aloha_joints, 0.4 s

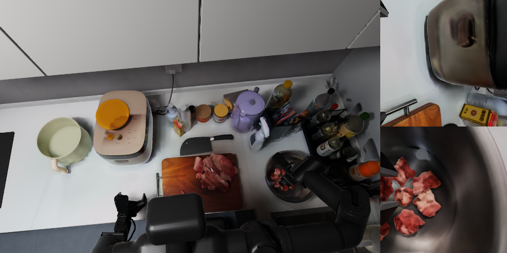R joints 63 -91 -23 -103 -53 45 20, 246 -528 45, 1 1 -100, 59 -81 0, 33. L joints 58 9 3 -142 4 27 -3, 256 229 110, 81 -12 -57, -15 -99 -1, 107. Camera 65 -45 1342, 38 -3 -93, -10 -99 -1
[1.010, 0.163, 0.051, -2.483, 0.072, 0.477, -0.052, 1.00, 1.103, -1.582, -0.394, -1.794, -0.920, 0.780, 0.349, 0.31]

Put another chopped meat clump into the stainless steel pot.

[1.010, 0.163, 0.051, -2.483, 0.072, 0.477, -0.052, 1.00, 1.138, -1.631, -0.374, -1.764, -0.973, 0.738, 0.313, 0.45]
